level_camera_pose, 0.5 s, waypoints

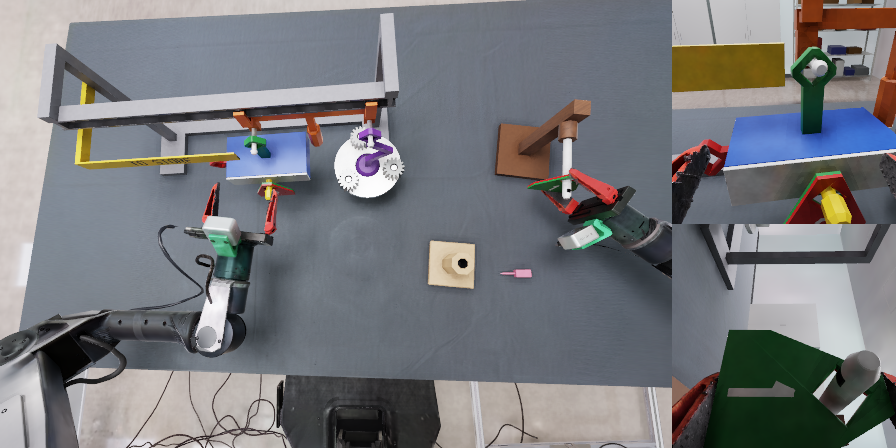R 363 567 157, -78 1 62, -1 -100 0, 80. L -193 519 130, 11 6 99, 99 4 -11, 94. Camera 717, -7 99 15, 100 7 0
R591642289422501562499400500080 L452630283511506599599504489094

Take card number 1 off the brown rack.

R589641278422501562499400501063 L452630283511506599599504489095
